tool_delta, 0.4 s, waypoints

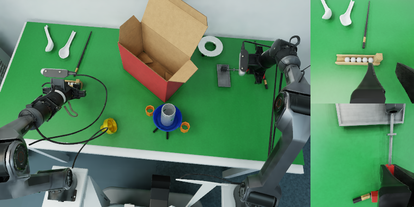R 391 825 484, -6 97 25, 7 -25 97, 14. L -306 780 390, 5 71 70, 100 1 -9, 43. Camera 861, 0 93 38, 100 0 0

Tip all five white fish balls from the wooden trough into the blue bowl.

R522500503501500500486 L500500500500500500499
